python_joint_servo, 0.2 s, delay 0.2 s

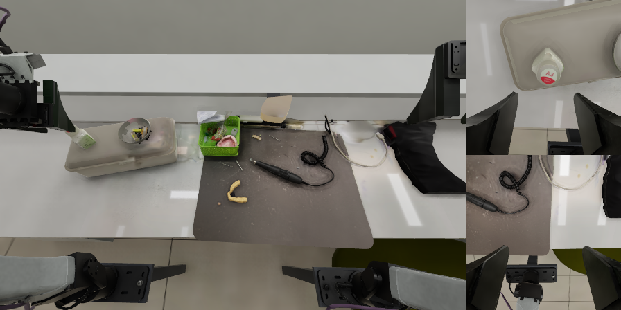R joints -12 85 109 -86 -5 -11, 276 -359 311, 48 -1 -88, 0 -100 1, 87. L joints 24 92 89 -61 10 20, 330 437 201, 47 2 -88, 3 -100 0, 67. Camera 55 -5 558, 49 2 -87, 2 -100 -1
right.servo_j([-0.204, 1.484, 1.908, -1.501, -0.084, -0.186])
right.gripper.move(0.087)
left.servo_j([0.418, 1.601, 1.555, -1.067, 0.177, 0.344])
left.gripper.move(0.067)

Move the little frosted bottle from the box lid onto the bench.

left.servo_j([0.419, 1.606, 1.549, -1.052, 0.201, 0.365])
left.gripper.move(0.066)
